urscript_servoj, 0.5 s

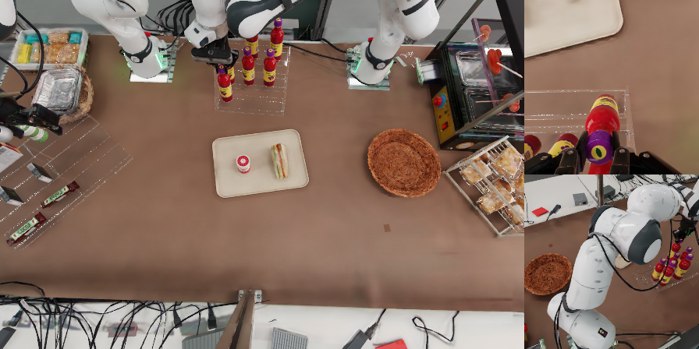R joints -60 26 -15 -88 7 113 -74, 209 -652 247, 0 0 -100, -5 -100 0, 29. Camera 878 -488 1042, -32 0 -95, -4 100 1
servoj([-1.0496, 0.4543, -0.2584, -1.5333, 0.1166, 1.9742, -1.2870])
rq_move(171)

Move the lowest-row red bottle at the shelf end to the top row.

servoj([-1.0644, 0.4383, -0.2683, -1.2325, 0.1018, 1.6540, -1.2742])
rq_move(254)
